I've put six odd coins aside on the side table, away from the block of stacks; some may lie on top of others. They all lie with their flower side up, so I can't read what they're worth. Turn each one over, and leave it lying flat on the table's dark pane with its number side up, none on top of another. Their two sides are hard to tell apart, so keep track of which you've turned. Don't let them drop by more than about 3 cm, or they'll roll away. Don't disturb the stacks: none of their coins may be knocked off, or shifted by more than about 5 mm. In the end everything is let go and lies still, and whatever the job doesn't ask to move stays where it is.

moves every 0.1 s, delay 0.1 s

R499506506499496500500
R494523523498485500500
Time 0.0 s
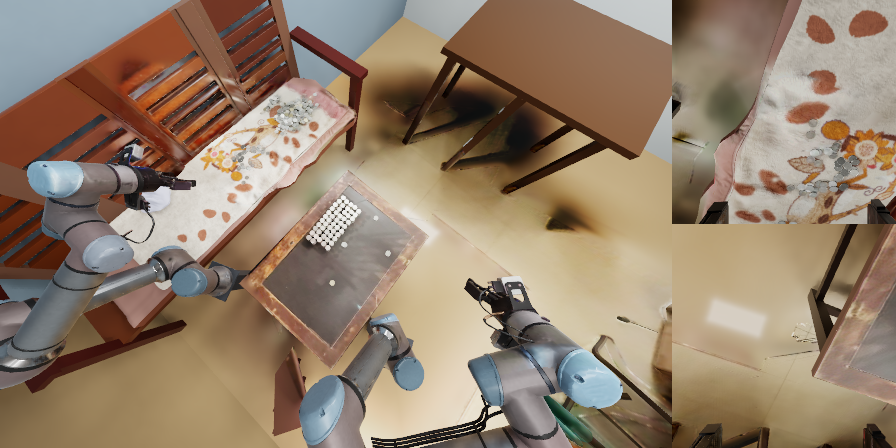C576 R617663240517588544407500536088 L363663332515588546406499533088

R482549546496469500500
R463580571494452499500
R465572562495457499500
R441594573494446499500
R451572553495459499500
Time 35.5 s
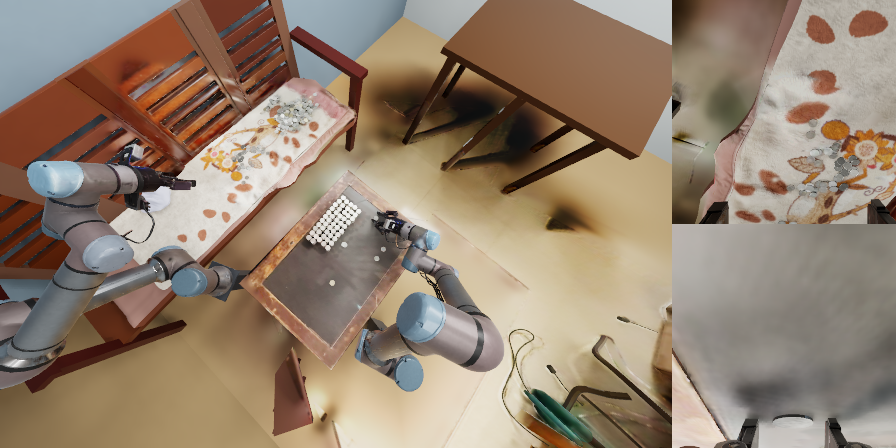C576 R552746321436558551437500422045 L363663332515588546406499533088

hold
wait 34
R500500500500500500468
R500500500500500500468
R500500500500500500468
hold
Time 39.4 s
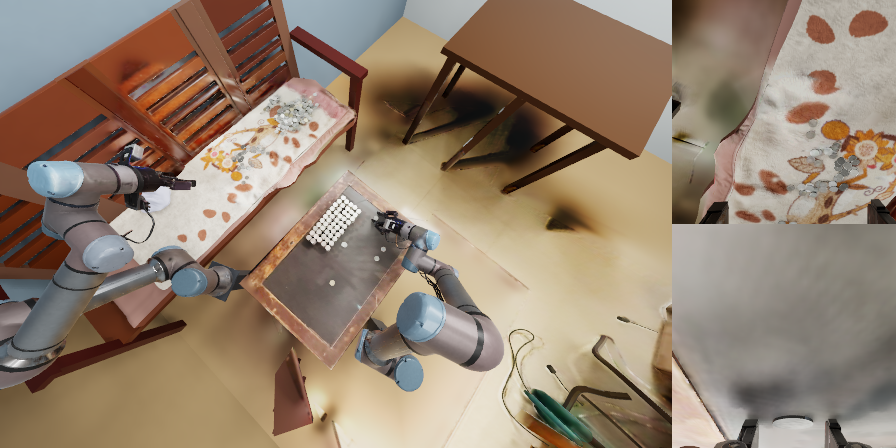C576 R552746321436558551437500422040 L363663332515588546406499533088

R500500500500500500479
R500501500500500500489
R500495500500500500489
R500488500500500500489
R500485500
R500486500
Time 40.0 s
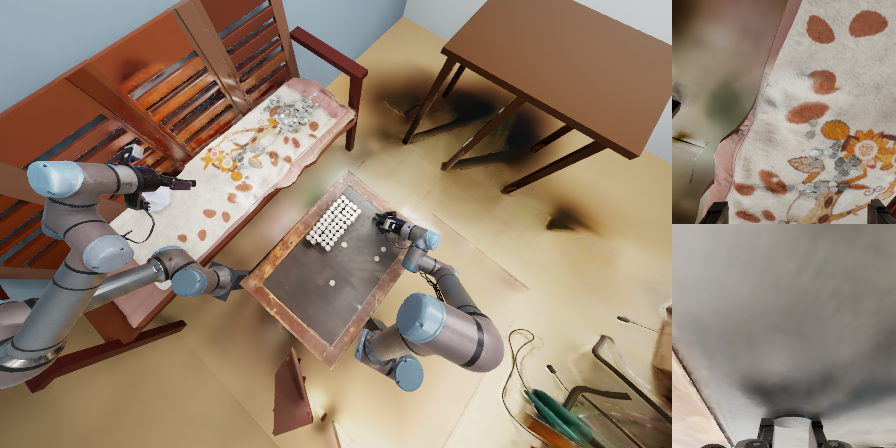C576 R552745321436558551437500422025 L363663332515588546406499533088

R500489500
R500493500
R500496501
R500497501
R500498501
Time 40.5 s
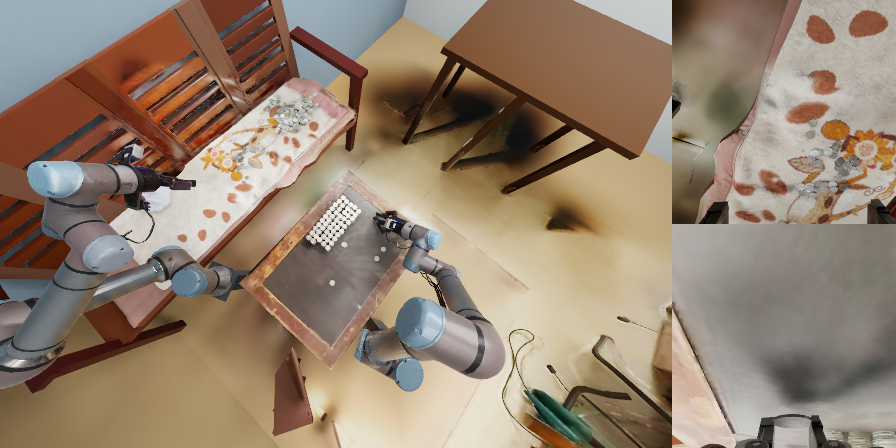C576 R551742321436558551437500422025 L363663332515588546406499533088

hold
hold
R500498499495500494490
R501498498489500487490
R503498494484500481490
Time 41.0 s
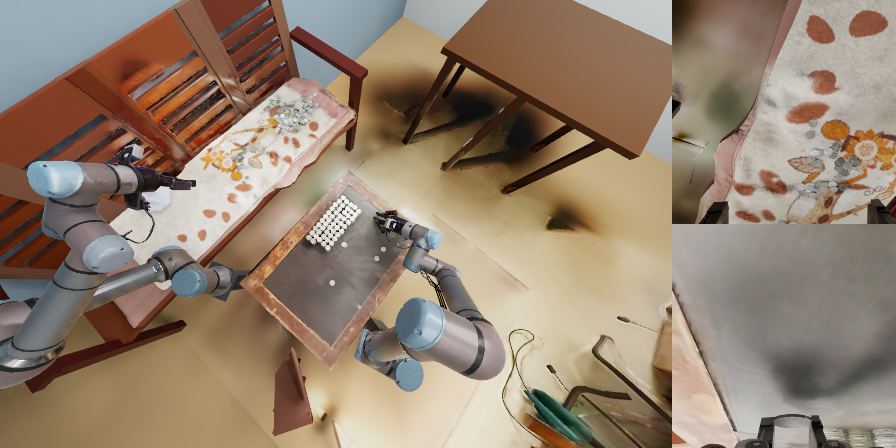C576 R552742321437559551437500422025 L363663332515588546406499533088

R505497491481500477490
R507497486479500475490
R509497482478500474490
R511498479479500474490
R513499477480499475490
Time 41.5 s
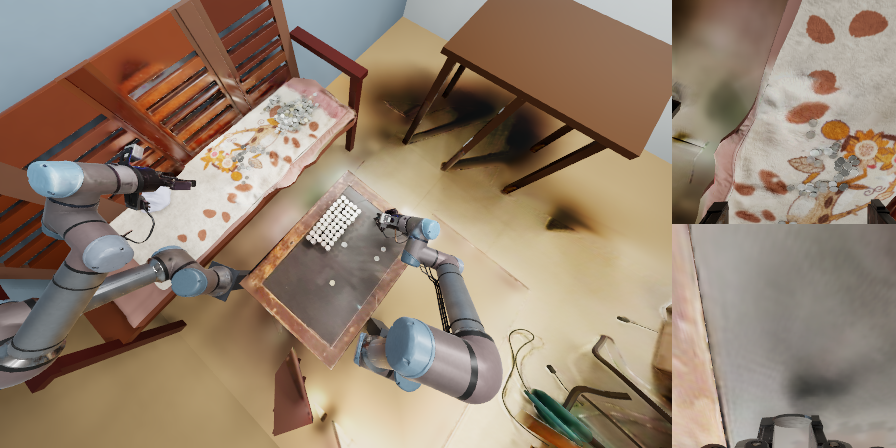C576 R553741318454580537437500423025 L363663332515588546406499533088

R512499480483499479490
R512500479484499481490
R512501479485500482490
R512501479485500482490
R513502479486500482490
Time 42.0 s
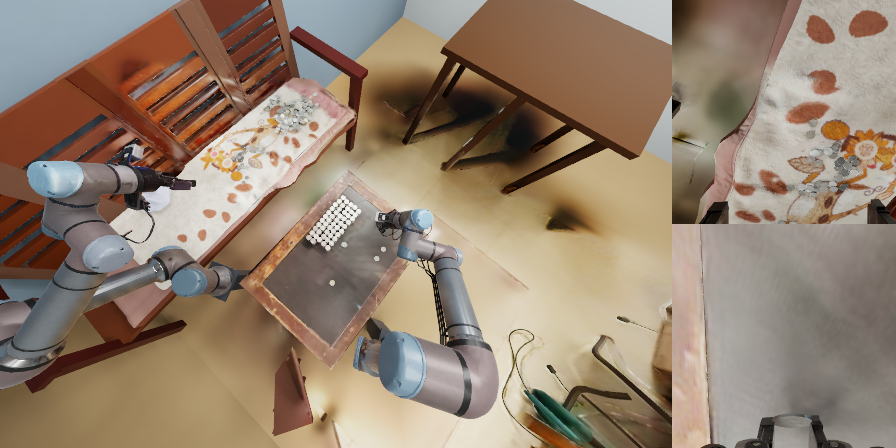C576 R557741312473594521437500422025 L363663332515588546406499533088

R513502478486500482490
R514502478485500482490
R510502483489500486490
R511502483489500486490
R511503482488500486490
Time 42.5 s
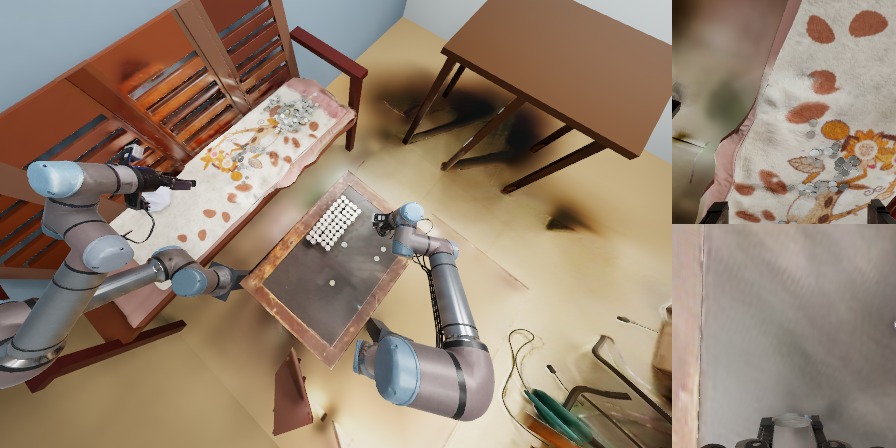C576 R561741306492599506437500422025 L363663332515588546406499533088

R512504480487500485490
R513504479486500483490
R513504478485500482490
R513504478485500482490
R513504478484500481490
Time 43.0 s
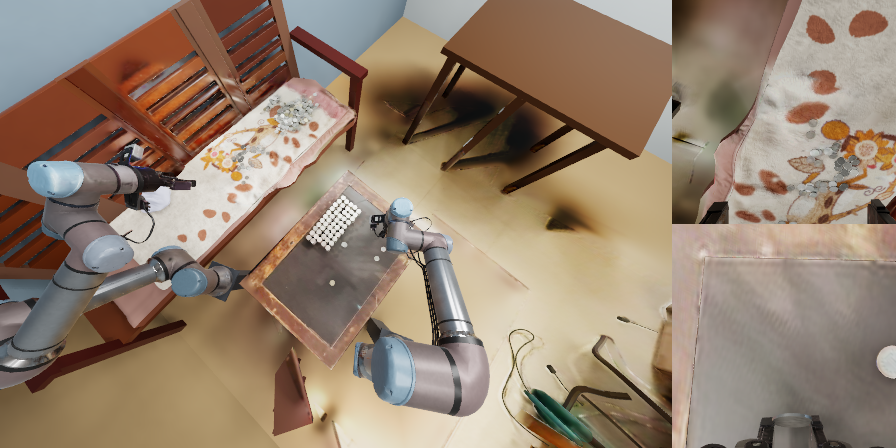C576 R564742300507600494437500422025 L363663332515588546406499533088

R514504478483500480490
R512503481485500482490
R512504482484500481490
R511504484484500481490
R509504486486500483490
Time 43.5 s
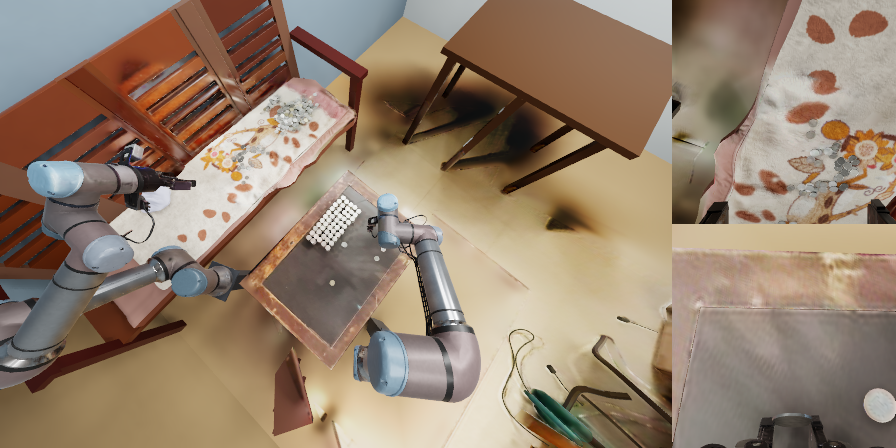C576 R569743294528593477437500423025 L363663332515588546406499533088

R508505487484500481490
R508505488483499479490
R506505491486499483490
R505505493484499481490
R504505495483500479490
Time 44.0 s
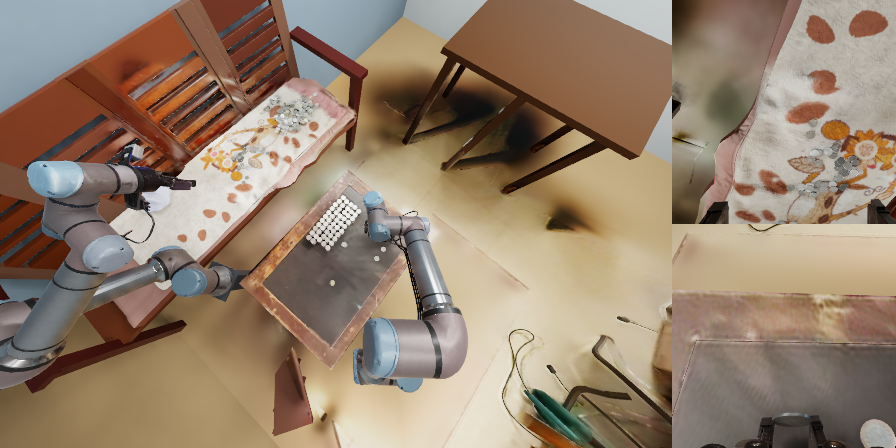C576 R571744290544582464437500422025 L363663332515588546406499533088

R503505496483500480490
R502505497483500480490
R502504498487500484490
R501503499490500488490
R501503499494500493521
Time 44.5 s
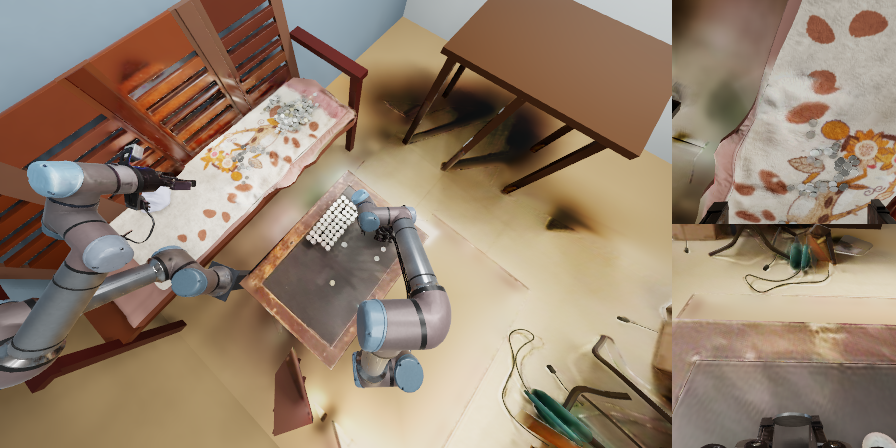C576 R572745289559565452437500423025 L363663332515588546406499533088

R500502500496500496521
R500502500498500498521
R500502500499500499521
R496499503502500502515
R492495506504499506500
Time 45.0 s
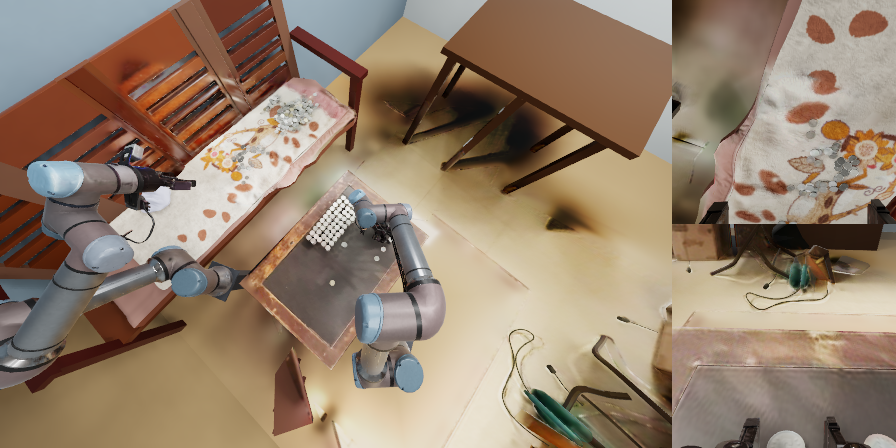C576 R572745289562560449437500423046 L363663332515588546406499533088

R488492509507500508500
R486489511508500510500
R489491508507500508500
R492493506505500506500
R496495503503500504500
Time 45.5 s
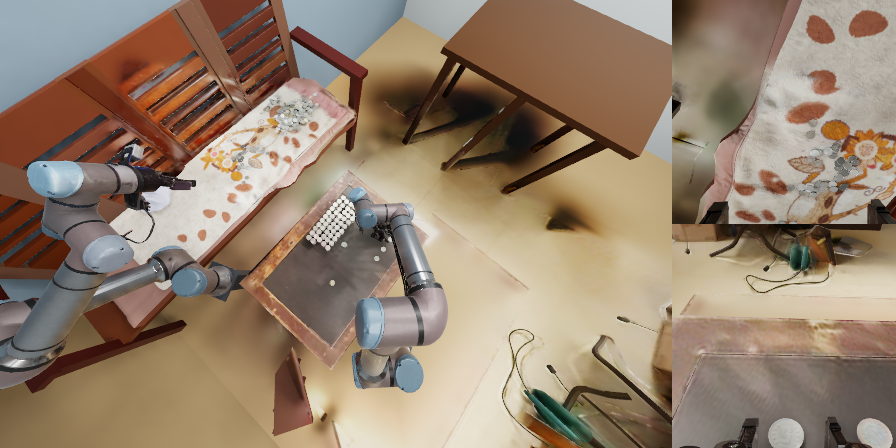C576 R569743292558567453437500423045 L363663332515588546406499533088

R498497501
R499498500
hold
hold
hold
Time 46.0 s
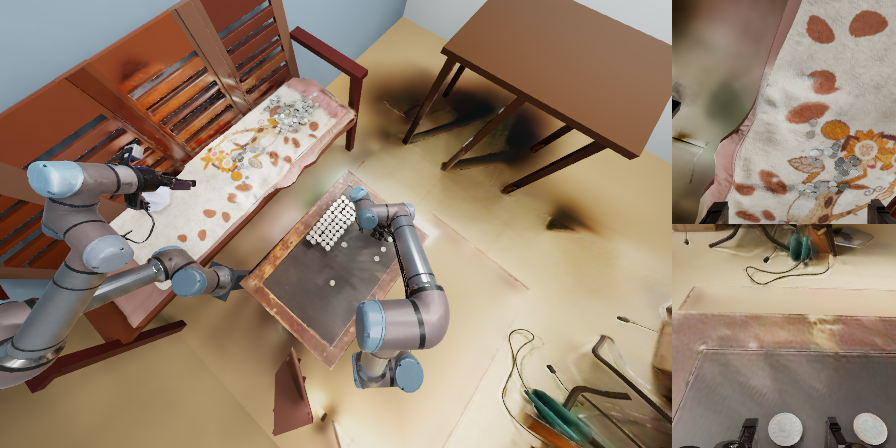C576 R568742292556569454437500423045 L363663332515588546406499533088

hold
hold
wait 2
R494501500505500506500
R489501499510500512500
R483501498512500515500
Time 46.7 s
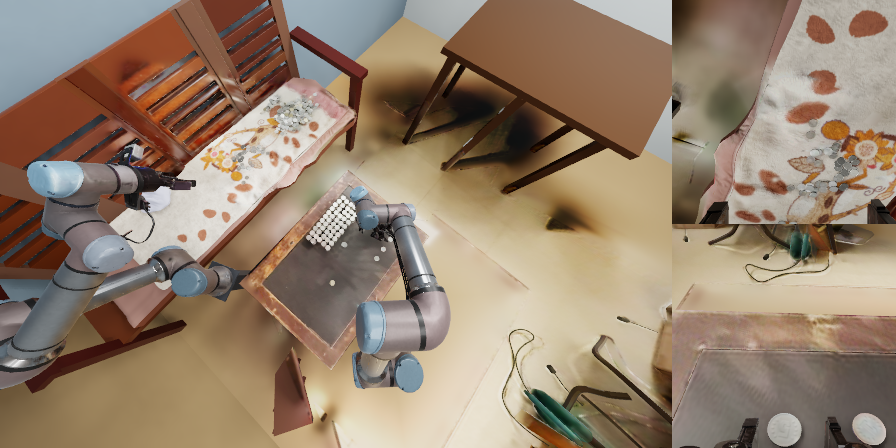C576 R568742292555571455437500423045 L363663332515588546406499533088

R479501497513500516500
R476501497513499515500
R478501497511499513500
R477501497510499512500
R477501497509500511500
